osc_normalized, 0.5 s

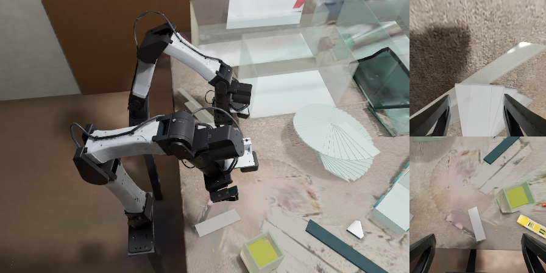R 274 -272 314, 49 1 -87, 2 -100 0, 98. L 323 117 43, 2 -1 -100, -3 -100 1, 60. Camera 159 -673 1082, 7 58 -81, 99 -12 0

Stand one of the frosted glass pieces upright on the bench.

[0.000, 0.000, 0.000, 0.000, 0.000, 0.000, -1.00, -0.003, -0.003, -0.045, 0.000, -0.001, -0.003, -0.20]
